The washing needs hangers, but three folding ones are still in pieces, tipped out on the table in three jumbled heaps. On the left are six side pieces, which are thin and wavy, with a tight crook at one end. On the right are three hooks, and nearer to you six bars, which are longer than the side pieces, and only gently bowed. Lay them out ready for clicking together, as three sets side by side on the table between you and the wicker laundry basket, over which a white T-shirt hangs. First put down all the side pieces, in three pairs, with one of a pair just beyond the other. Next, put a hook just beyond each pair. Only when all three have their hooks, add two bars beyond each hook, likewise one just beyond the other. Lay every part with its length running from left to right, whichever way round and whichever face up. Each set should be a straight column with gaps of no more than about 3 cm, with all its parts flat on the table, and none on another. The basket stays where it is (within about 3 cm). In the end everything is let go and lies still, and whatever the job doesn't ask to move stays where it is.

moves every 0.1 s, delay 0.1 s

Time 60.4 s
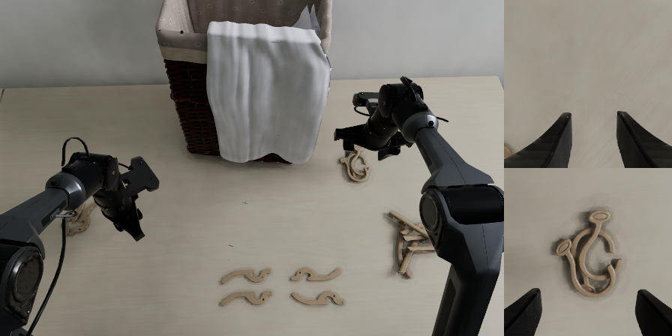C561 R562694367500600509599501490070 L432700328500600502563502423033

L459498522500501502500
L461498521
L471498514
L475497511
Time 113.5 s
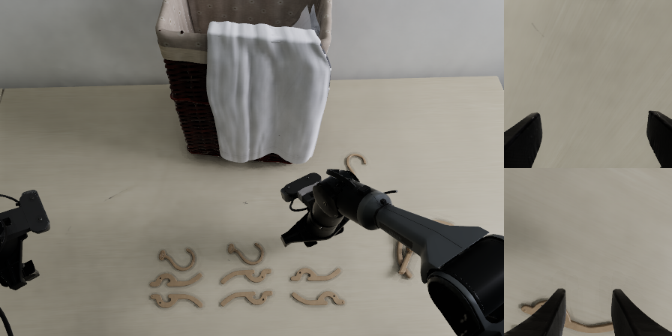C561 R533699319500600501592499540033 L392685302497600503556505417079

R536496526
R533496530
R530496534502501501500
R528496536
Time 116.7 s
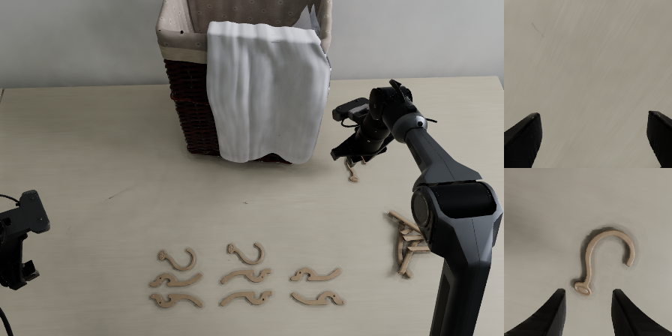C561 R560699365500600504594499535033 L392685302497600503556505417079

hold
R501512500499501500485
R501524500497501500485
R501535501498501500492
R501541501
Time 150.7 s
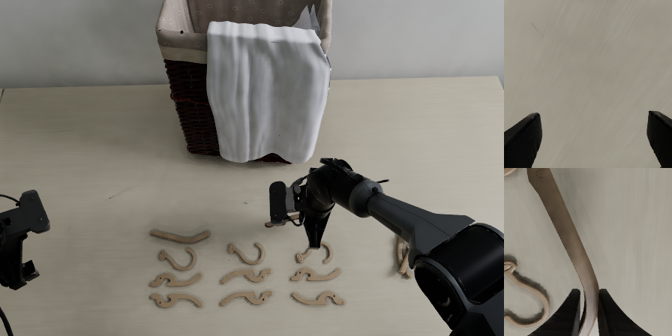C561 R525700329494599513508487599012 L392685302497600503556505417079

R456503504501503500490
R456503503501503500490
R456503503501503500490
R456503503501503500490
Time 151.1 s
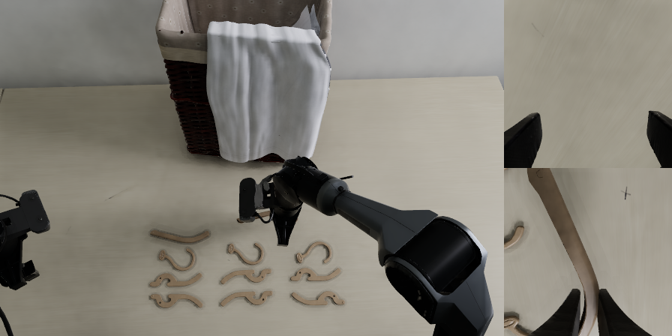C561 R513700330493599515510486598012 L392685302497600503556505417079

R456503503501503500490
R457503503501503500490
R457503502501503500490
R456504502502503500490
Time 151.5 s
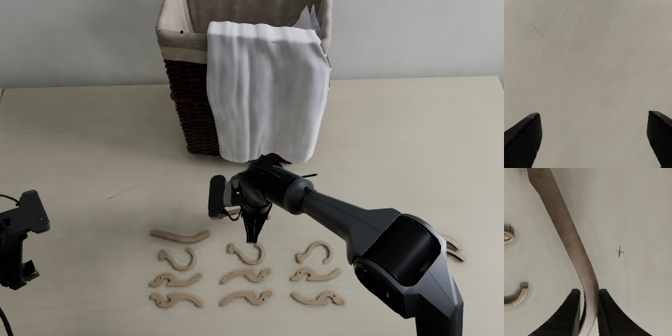C561 R498700332493598517512484598012 L392685302497600503556505417079

R457504502502503500490
R456504502502502501490
R456505502501502501490
R457505502501503500490
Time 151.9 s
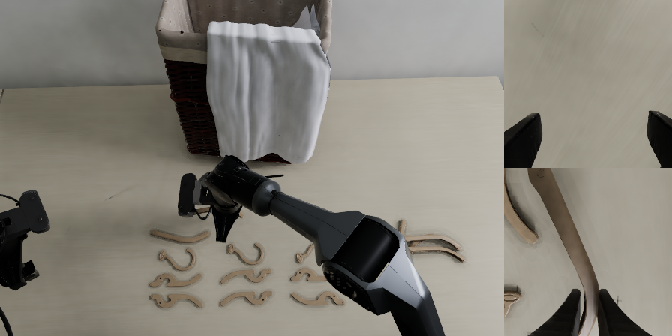C561 R483700333492598519514482597012 L392685302497600503556505417079

R460511500502503500490
R465514499502502500490
R471516499
R476514500501502501490
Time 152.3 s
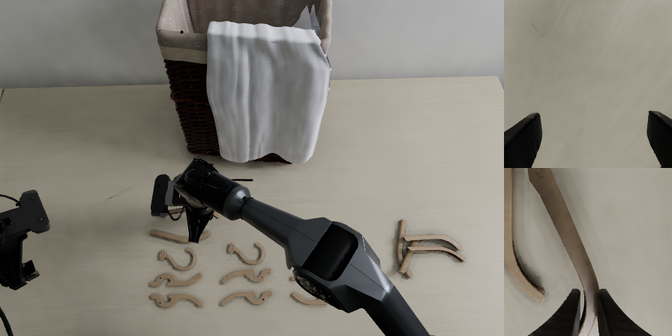C561 R471703333492598521516481597012 L392685302497600503556505417079

R483511500
R490512500
R495513499
R497513499
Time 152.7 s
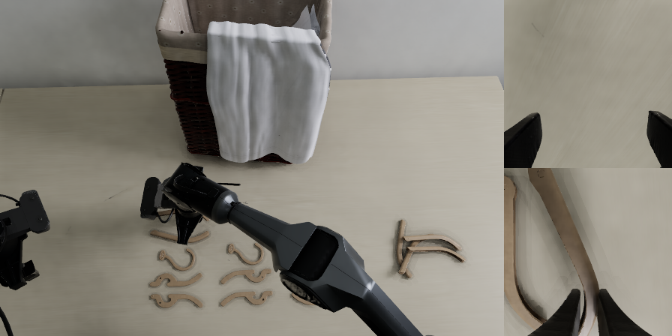C561 R466706333492597521517481597012 L392685302497600503556505417079

R497513500501500499490
R497514500
R496513500
R495510500
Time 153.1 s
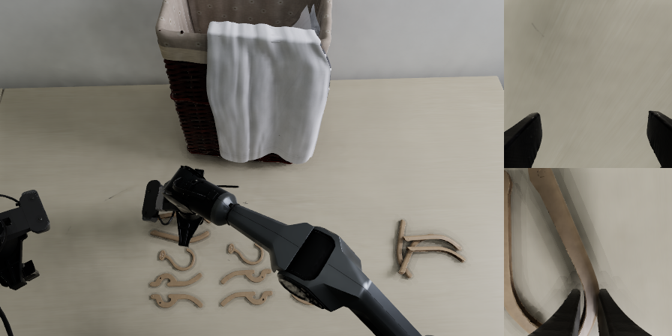C561 R466709333494598520517481597012 L392685302497600503556505417079

R495509500
R495507500
R496506500
R497506500
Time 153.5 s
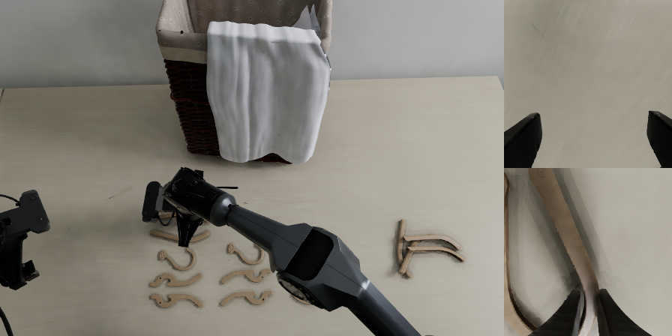C561 R466710333493598521517481597012 L392685302497600503556505417079

R497506499
R497506499500501500514
R497506499500501500507
R497504499
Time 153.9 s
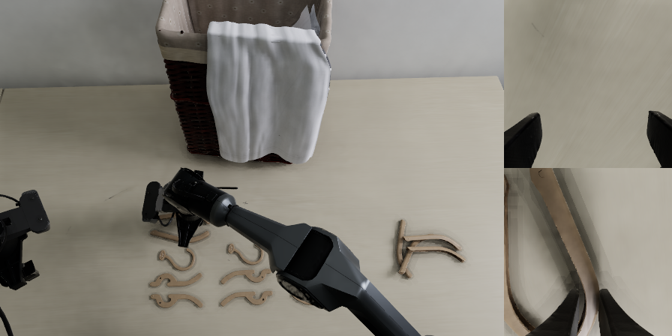C561 R466711333494598521517481597018 L392685302497600503556505417079

R498500500
R498498501
R498498502
R498498501
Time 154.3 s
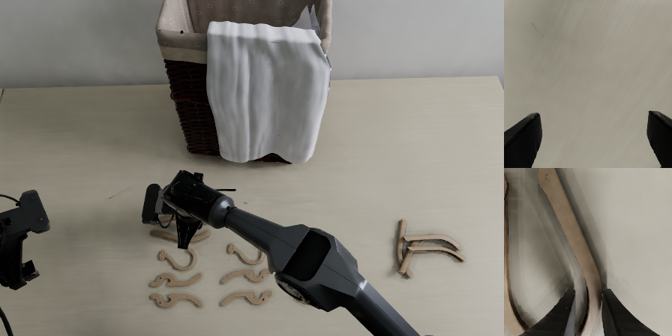C561 R466712333494598521518481597019 L392685302497600503556505417079

hold
hold
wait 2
R508482499
R515463498
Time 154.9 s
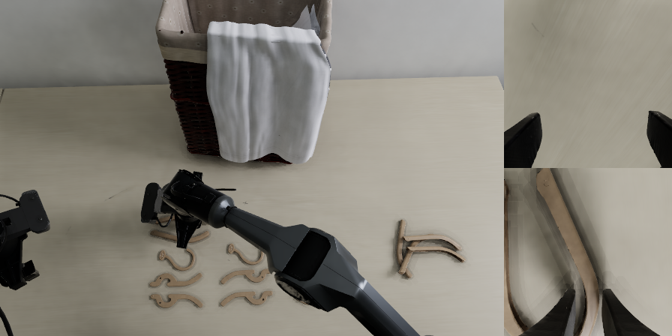C561 R465711333493598521518480596019 L392685302497600503556505417079

R529463497
R539472495498499499500
R546486496497500498500
R547494498497500499515
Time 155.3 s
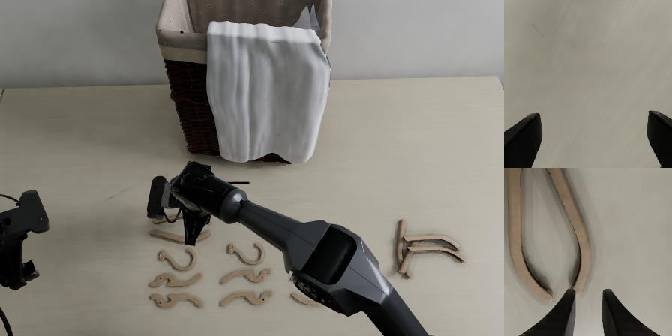C561 R473701332494598521517480596019 L392685302497600503556505417079

R546496497497500500515
R543497496498499501508
R543498496498499501500
R544499496497500501500
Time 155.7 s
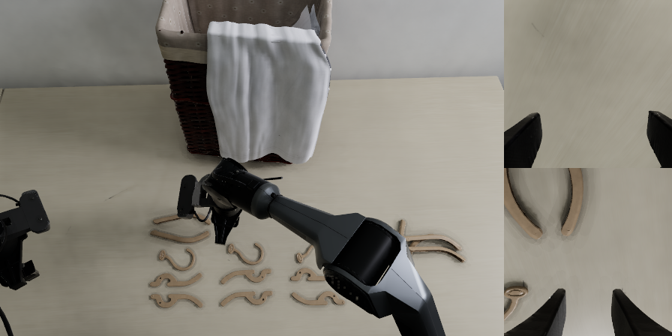C561 R488699331495598519517482597033 L392685302497600503556505417079

R543499496
R544499495
R544500494497500500500
R543500494
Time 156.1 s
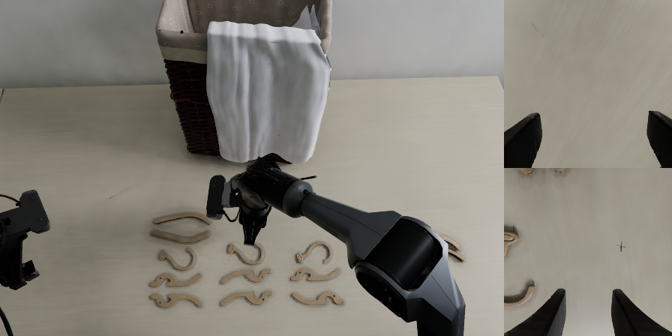C561 R502699330495598517517484597033 L392685302497600503556505417079

R544500494
R545500494497500501500
R544500494
R544501494497500501500
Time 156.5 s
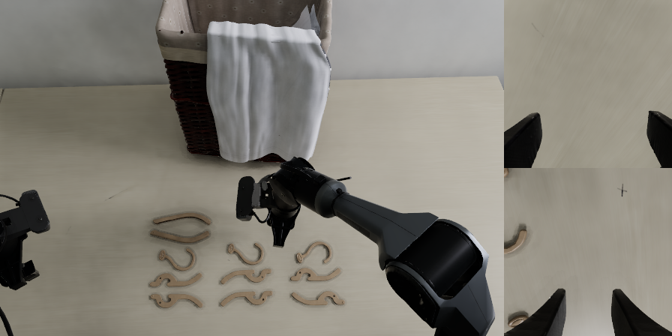C561 R516698329496599515517486598033 L392685302497600503556505417079

R544501493
R543501493497500500500
R544500493
R545501493497500500500
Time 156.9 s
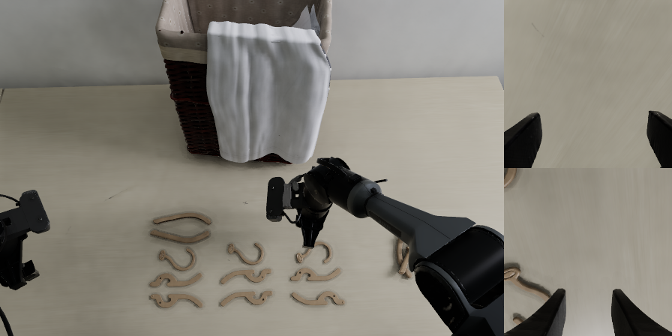C561 R532698328496599513516488598033 L392685302497600503556505417079

R544501492
R544501492497500500500
R544501492
R543501492497500500500
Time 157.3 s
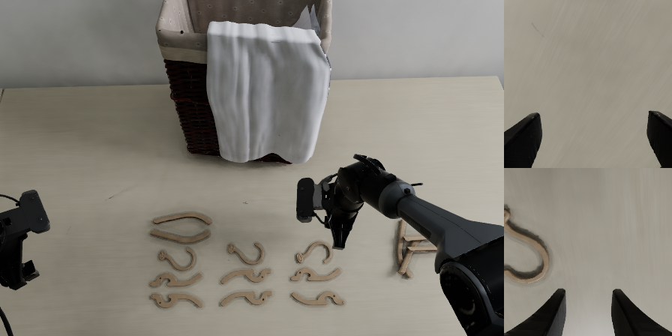C561 R544698327497599511516490598033 L392685302497600503556505417079

R543501491497500500500
R543501491497500500500
R542501490497500500500
R543501489496500501500
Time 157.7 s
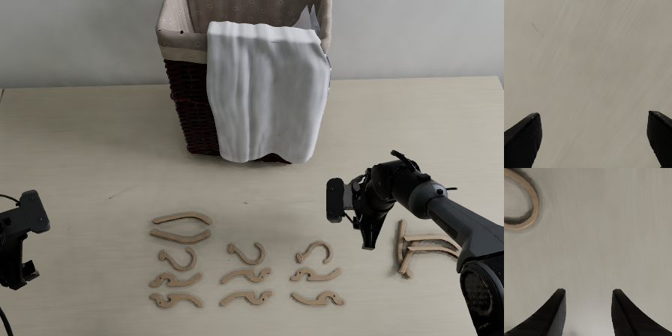C561 R559697327498600510516491598033 L392685302497600503556505417079

R543501488496500501500
R542501488496500501500
R542502486495499500500
R542502486495499500500
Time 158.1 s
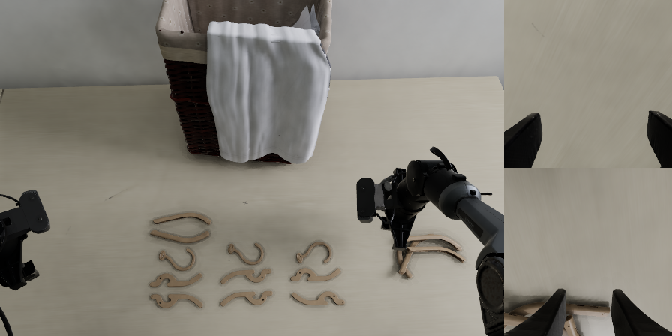C561 R573697327498600509516492598033 L392685302497600503556505417079

R541502486495500501500
R541501487495500501500
R540501488495500501500
R537501490496500501500
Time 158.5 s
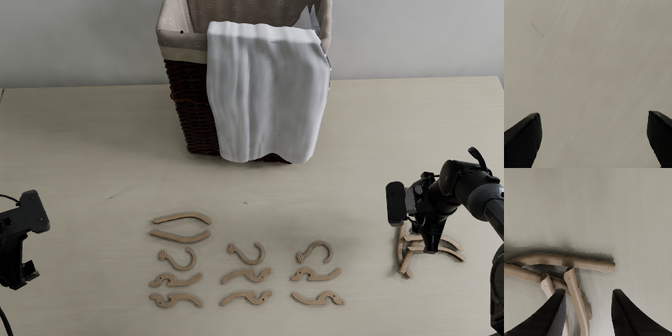C561 R587697324499600506516494599033 L392685302497600503556505417079

R526501492496499501500
R521501493497499501500
R519502493497499502500
R519502492497500502500
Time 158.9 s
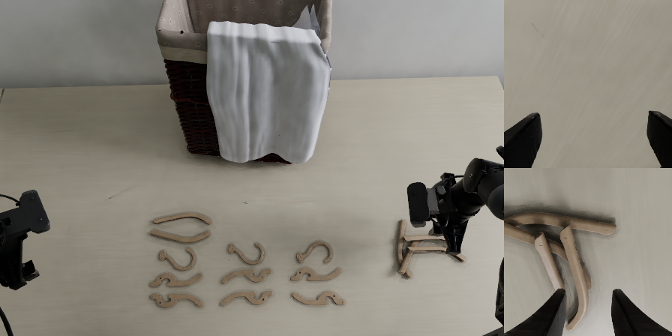C561 R597697324500600505516495599033 L392685302497600503556505417079

R516502492496500502500
R512501493497500502500
R509501494497500501500
R508502494497500501500
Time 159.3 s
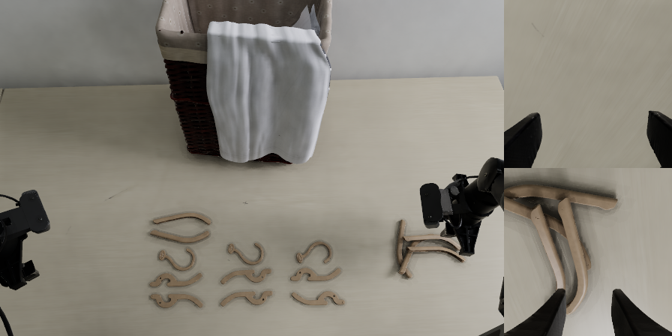C561 R603696323500600504516496599033 L392685302497600503556505417079

R508502493497500502500
R509502493497500502500
R508502493497500502500
R504502494497500501500
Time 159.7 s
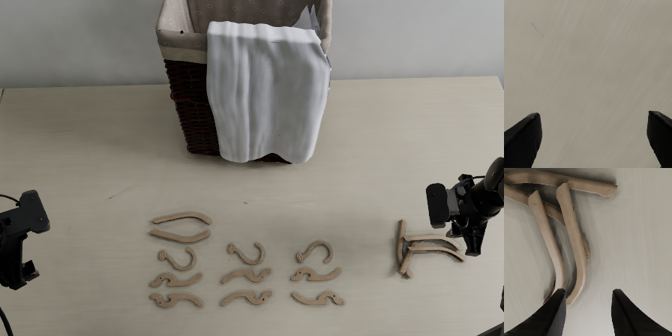C561 R605697323500600503516497599033 L392685302497600503556505417079

R501502494
R499502494
R499502494
R499502494
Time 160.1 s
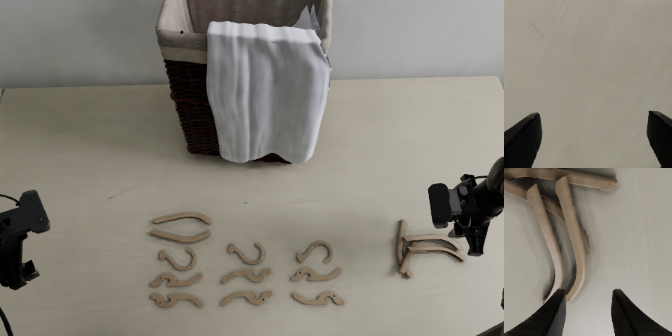C561 R606697323500600503516497599033 L392685302497600503556505417079

R499501495
R500501496
R500501498
hold
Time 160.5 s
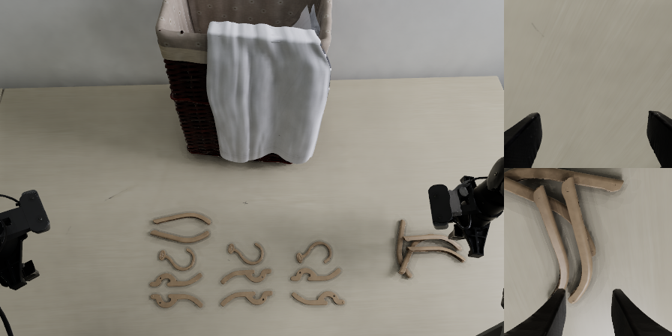C561 R606697322499600501517499599033 L392685302497600503556505417079

hold
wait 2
R500512500500500501486
R500525500500500501486
R500535500501500500493
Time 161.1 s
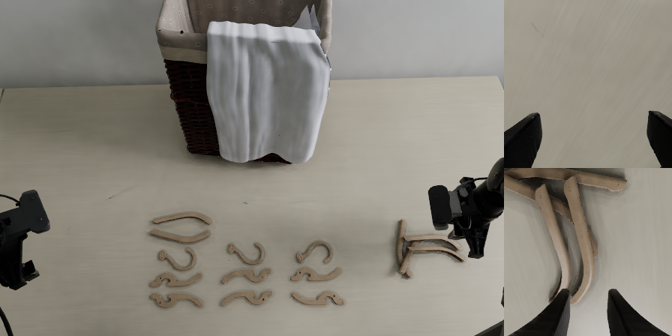C561 R606698321498600500516501599024 L392685302497600503556505417079

R500539502
R500530503
R500520503
R500511502
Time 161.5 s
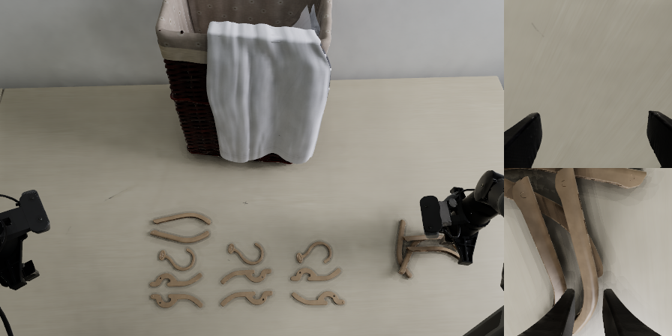C561 R606709321499600500516501599020 L392685302497600503556505417079

R499507501
R499505501
R499503501
R499502501
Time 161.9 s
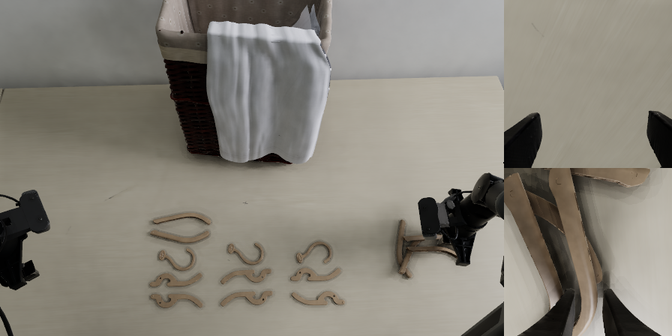C561 R606711322499600500516500599020 L392685302497600503556505417079

hold
R499501501501501500491
R499501500501501500491
R499500500500500500495
hold
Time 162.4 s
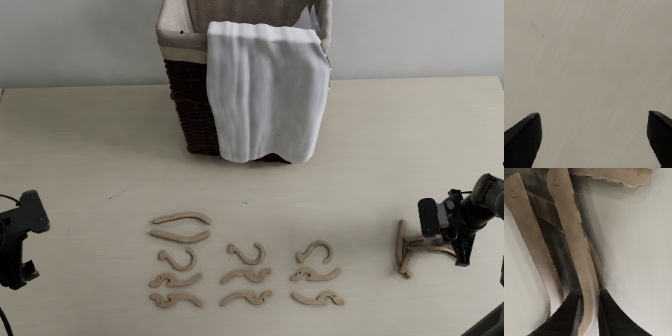C561 R606711321499600500516500599013 L392685302497600503556505417079

R499500500500500500487
R499499500500500500487
R499487500500500500489
R499474500500500500489
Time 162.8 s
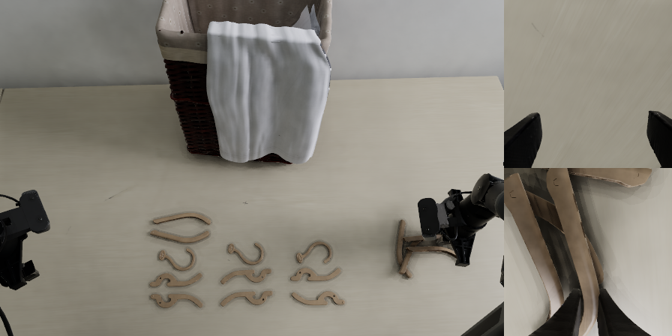C561 R606711321499600500516500599012 L392685302497600503556505417079

R499464500500500500489
R499459500
R500470501
R500482501
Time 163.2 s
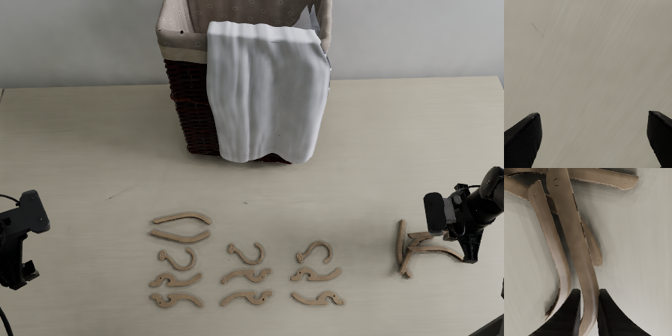C561 R606702321499600500515500599012 L392685302497600503556505417079

R500491502
R501493503
R501494503
R501497502
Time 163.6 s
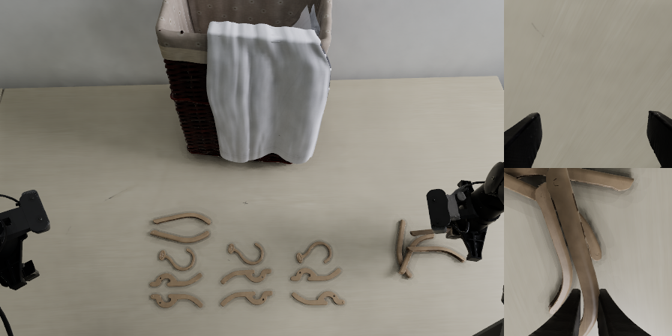C561 R606700321499600500515500599012 L392685302497600503556505417079

hold
hold
hold
R485500500
R470501501
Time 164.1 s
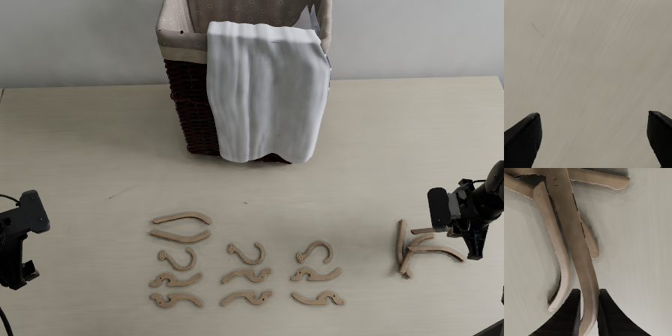C561 R606699322499600501516500599012 L392685302497600503556505417079

R460502501499499500490
R457504499498498500490
R457504500
R458504500499498500490
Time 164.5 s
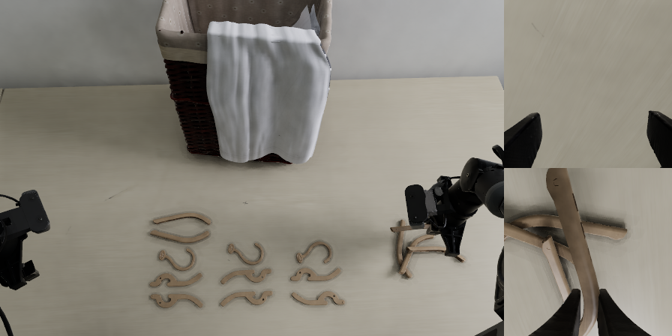C561 R593698323498600500514501599012 L392685302497600503556505417079

R458504499
R458505499499498499490
R459505500
R459505500499498499490
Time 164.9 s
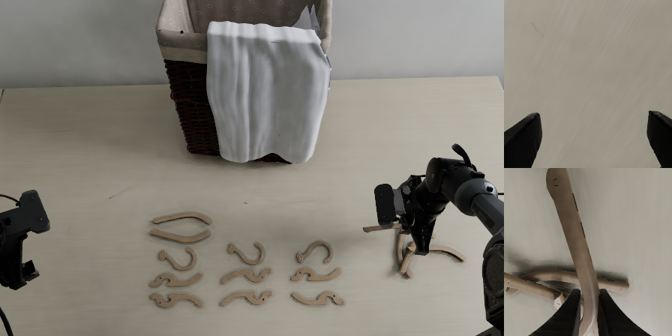C561 R577699323499600498512502599012 L392685302497600503556505417079

R459505500
R460505500499498499490
R460505501
R459504503498498499490
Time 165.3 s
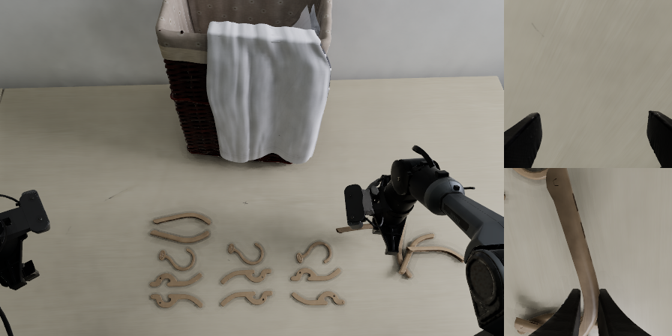C561 R565699323499600498511502599012 L392685302497600503556505417079

R460504502
R459504501498498499490
R458504501498498499490
R459504501498498499490
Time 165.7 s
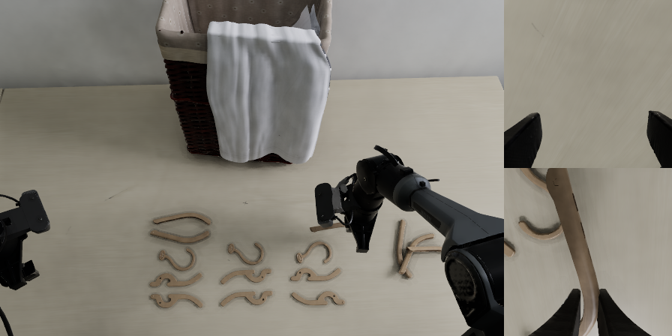C561 R549699324499600497508503600012 L392685302497600503556505417079

R459504501498498499490
R459504500497499499490
R459504501497499499490
R459504500497499499490
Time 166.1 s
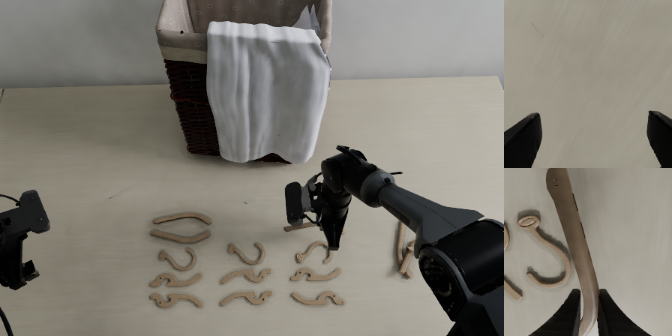C561 R535700324501600495506505600012 L392685302497600503556505417079

R457505500
R458505499498499499490
R457506499498499499490
R457506500497499499490
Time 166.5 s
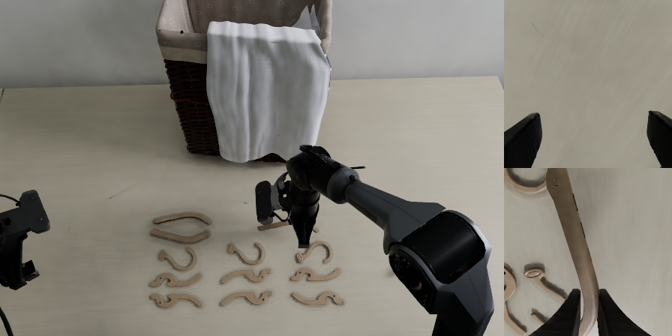C561 R523700325502600495504505600012 L392685302497600503556505417079

R458506500497499500490
R461511499
R466514499498499500490
R472516499
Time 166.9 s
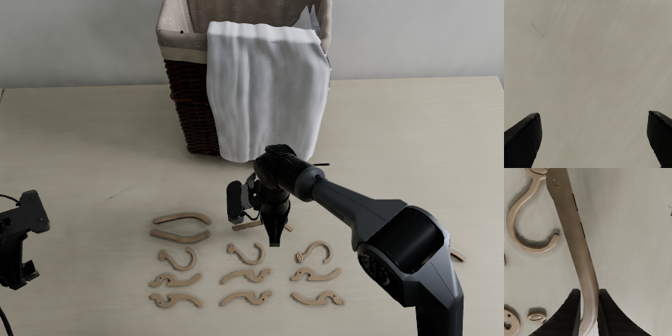C561 R508702325502600493502507600012 L392685302497600503556505417079

R477515499498499499490
R484511499
R491512498
R496513498
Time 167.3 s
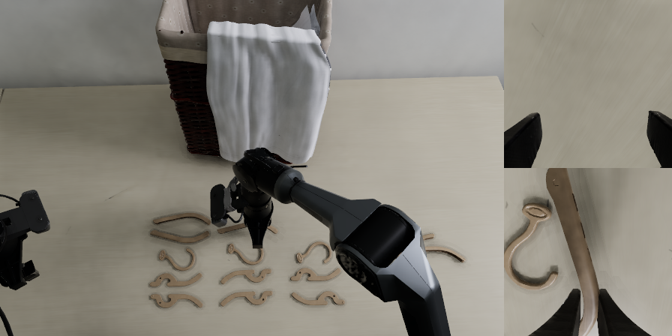C561 R502706325503600492501508600012 L392685302497600503556505417079

R498514499
R498514500
R497514500
R498513500
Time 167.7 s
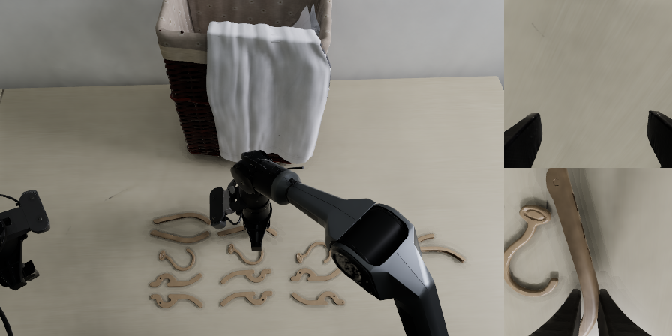C561 R502708325504599491501509600012 L392685302497600503556505417079

R498512499
R499512499
R499510498
R500509498
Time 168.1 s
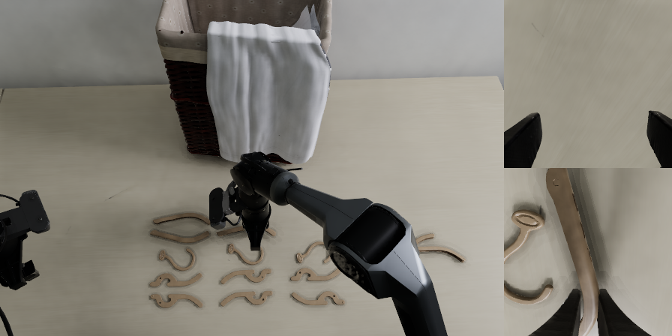C561 R502710326504600492502508600012 L392685302497600503556505417079

R500508497
R500508498
R500507498499500500514
R500506498499500500507
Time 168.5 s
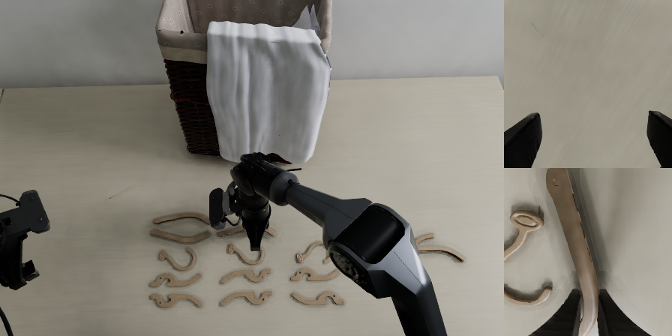C561 R502710325504600491502508600014 L392685302497600503556505417079

R500505498
R500503498
R500502499
hold
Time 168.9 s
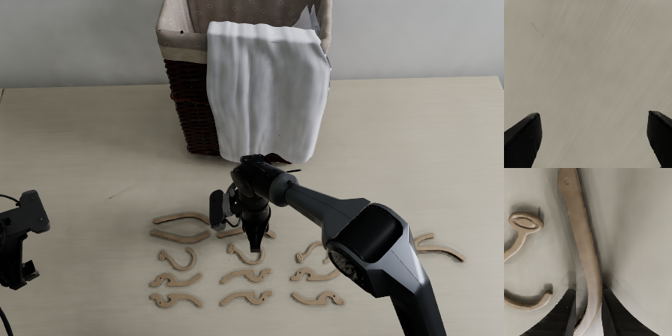C561 R502712325504600491502509600019 L392685302497600503556505417079

hold
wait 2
R507481499
R515461498
R527461497501500501500
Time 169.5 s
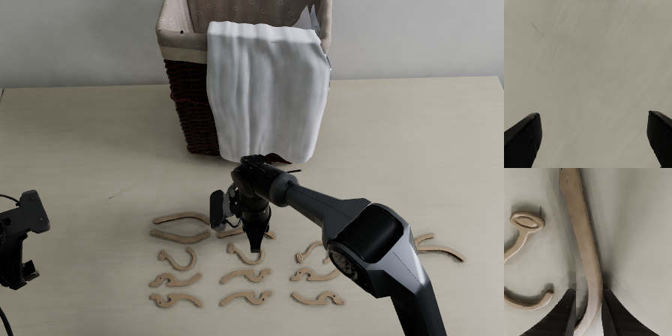C561 R502710325503600491502509600019 L392685302497600503556505417079

R539469496
R546481496501500500500
R547489498502500500515
R545492500503499501515
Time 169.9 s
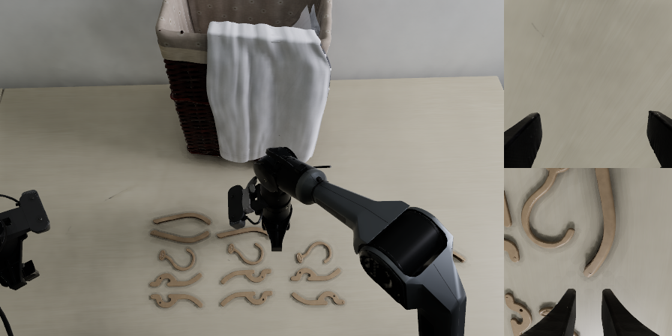C561 R514701322503599490503510600022 L392685302497600503556505417079

R545494501503499501508
R546496501503499501500
R547497500503499500500
R547497500504499500500
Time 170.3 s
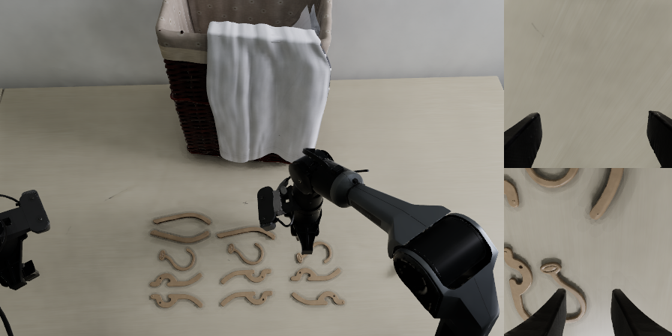C561 R528700321501600491503509600033 L392685302497600503556505417079

R547497500504498500500
R548497500504498500500
R548497500503498500500
R548498499503498499500
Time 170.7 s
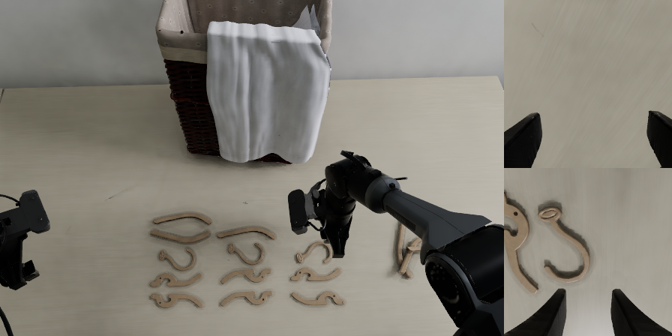C561 R542699320500600493504507600033 L392685302497600503556505417079

R549498499503498499500
R548498499503498499500
R549498499503498499500
R549497498503498499500
